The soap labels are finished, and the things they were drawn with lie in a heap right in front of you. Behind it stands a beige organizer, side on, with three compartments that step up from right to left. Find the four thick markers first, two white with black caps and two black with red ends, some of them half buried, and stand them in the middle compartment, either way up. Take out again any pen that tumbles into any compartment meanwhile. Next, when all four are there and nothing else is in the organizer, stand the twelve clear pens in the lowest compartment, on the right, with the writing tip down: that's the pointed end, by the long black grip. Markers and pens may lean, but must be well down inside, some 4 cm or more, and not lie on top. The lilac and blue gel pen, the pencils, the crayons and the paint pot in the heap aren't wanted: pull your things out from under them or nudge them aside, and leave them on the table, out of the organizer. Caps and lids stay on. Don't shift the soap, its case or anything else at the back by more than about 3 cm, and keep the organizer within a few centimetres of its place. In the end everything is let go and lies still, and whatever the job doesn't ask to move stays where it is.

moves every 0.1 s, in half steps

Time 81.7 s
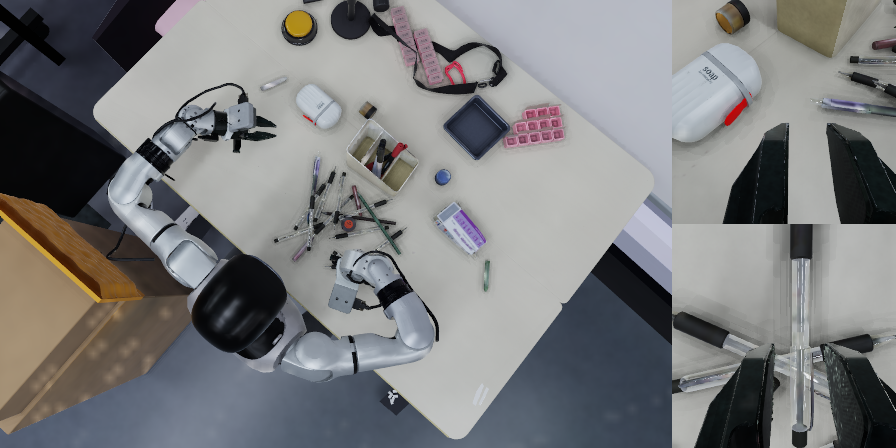C584 R503824255496599487405500531022e531766227 L464799332586550501501500400017e398769294

R503540503
R503532503
R501518502
R501508502
hold
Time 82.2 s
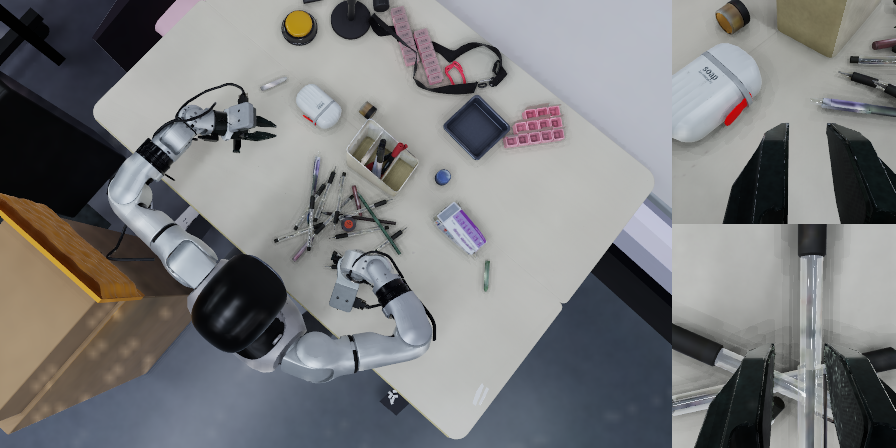C584 R503830256497599487405501531022e531769228 L464799332586550501501500400017e398769294

hold
R497500500500498500478
R497500500500498500478
R497500500500498500491
R497500500500498500492
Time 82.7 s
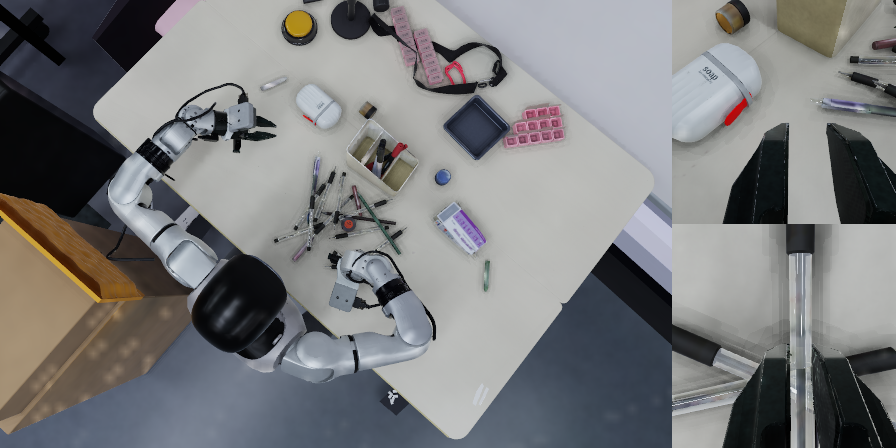C584 R503830256496599487405501531009e531769228 L464799332586550501501500400017e398769294

R499500498500498500492
hold
R500480500
R500460500
R496430498
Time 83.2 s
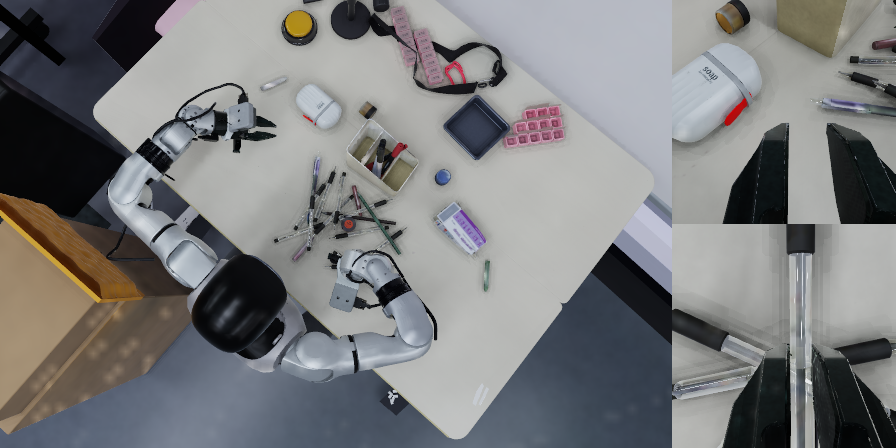C584 R504826256498599488404501530009e531767228 L464799332586550501501500400017e398769294

R494412499
R492436499e503450497
R490470498e500472500
R493496495
R496500495
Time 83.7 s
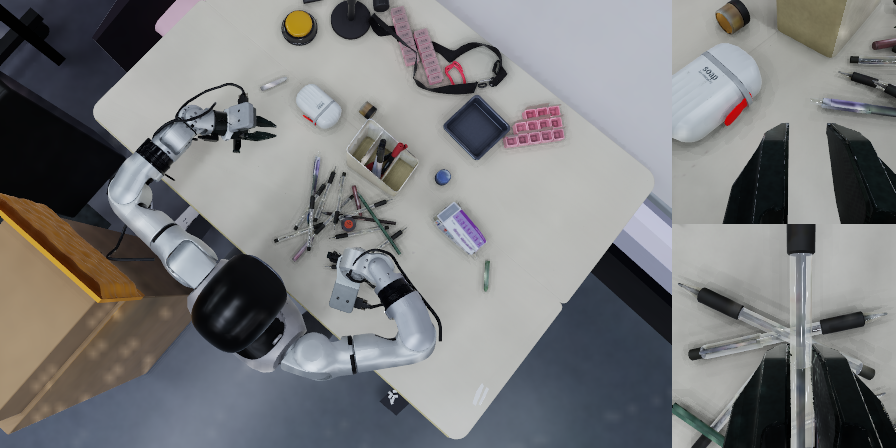C584 R504816256498599488404502529008e532759228 L464799332586550501501500400017e398769294

hold
hold
hold
hold
hold
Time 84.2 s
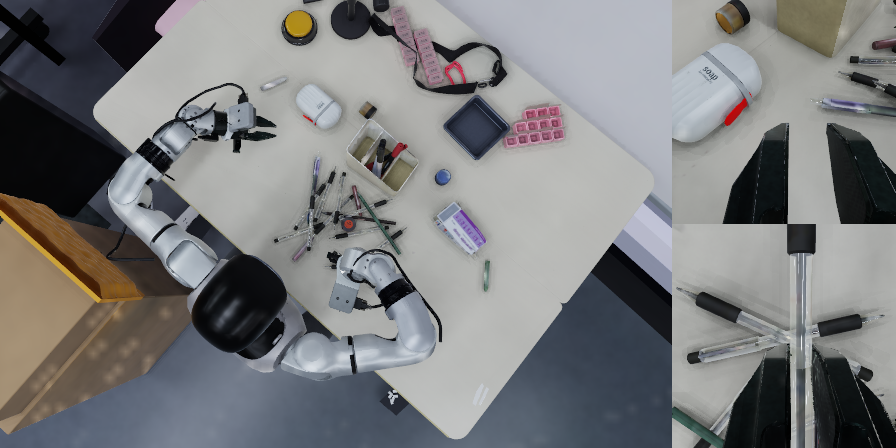C584 R503816256497599487405501530008e532759227 L464799332586550501501500400017e398769294

hold
R506466529514500498492
R513430557527500498492
R524414582536500499492
R531420591534500500492
R535436586531498500492
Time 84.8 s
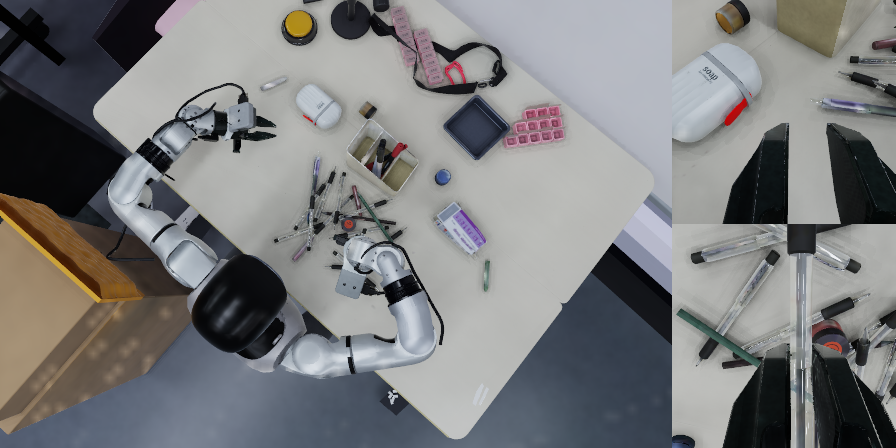C584 R508803269498600507405496529008e531753229 L464799332586550501501500400017e398769294

R534446578527498501492
R536454572526500500492
R541458575526500497492
R544460575526500497492
R544462575525500495492
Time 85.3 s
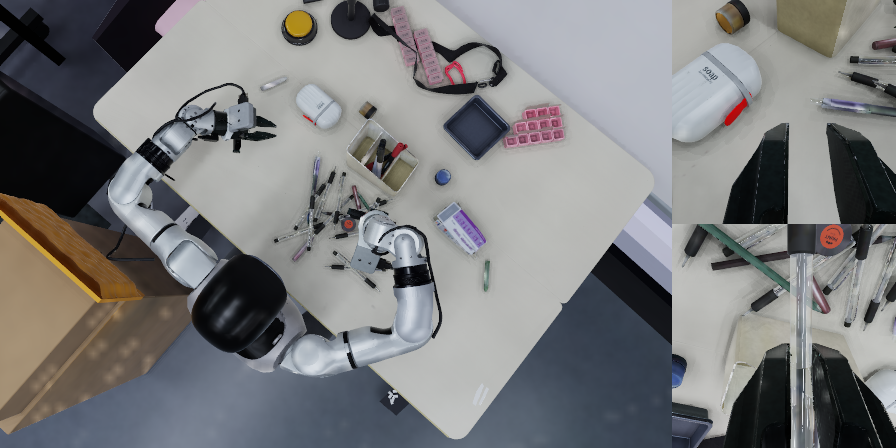C584 R515794285497597524404490527008e529752235 L464799332586550501501500400017e398769294

R548462574526500494492
R550464573527502495492
R553466573527502495492
R554470572529502494492
R560474570529504494492
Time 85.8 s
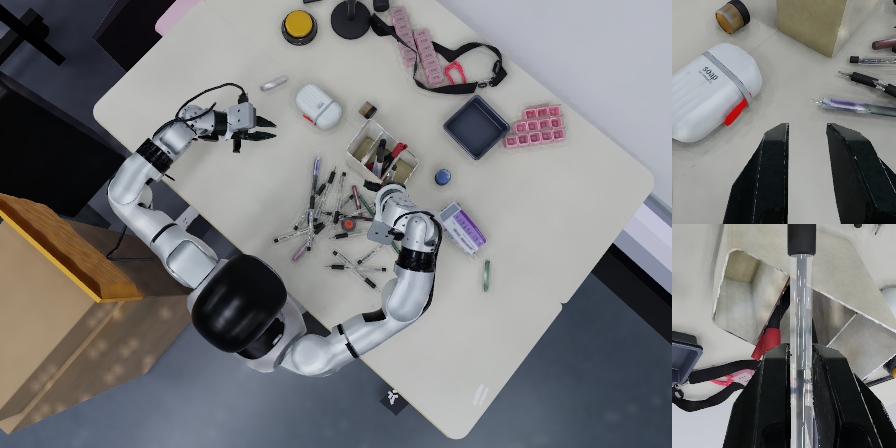C584 R522788302496590543404485523008e525753243 L464799332586550501501500400017e398769294

R560478562529504494492
R561482561532504492492
R559484565539504491492
R549492559544502490492
R542498548545500491492
